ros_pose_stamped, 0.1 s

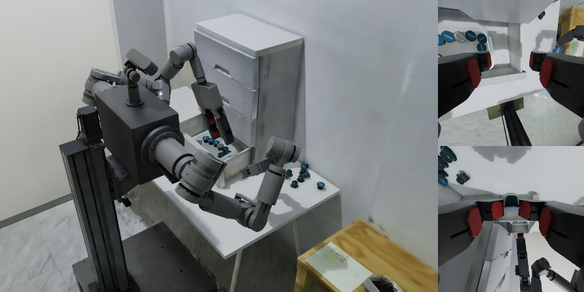R 470 -151 159, 22 69 -69, -97 20 -11, 11. L 450 71 218, 16 -32 -93, -13 -94 30, 106. Camera -550 -1267 1316, 49 67 -56, 81 -59 0
right_pose: {position: {x: 0.4702, y: -0.1506, z: 0.1585}, orientation: {x: -0.598, y: 0.697, z: 0.209, w: 0.336}}
right_gripper: {position: 0.0113}
left_pose: {position: {x: 0.4497, y: 0.0705, z: 0.2176}, orientation: {x: 0.982, y: -0.052, z: 0.089, w: 0.159}}
left_gripper: {position: 0.1060}

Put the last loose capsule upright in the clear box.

right_pose: {position: {x: 0.4392, y: -0.1357, z: 0.1805}, orientation: {x: -0.652, y: 0.682, z: 0.174, w: 0.280}}
right_gripper: {position: 0.0025}
left_pose: {position: {x: 0.4374, y: 0.0065, z: 0.2266}, orientation: {x: 0.970, y: -0.062, z: 0.080, w: 0.221}}
left_gripper: {position: 0.1055}
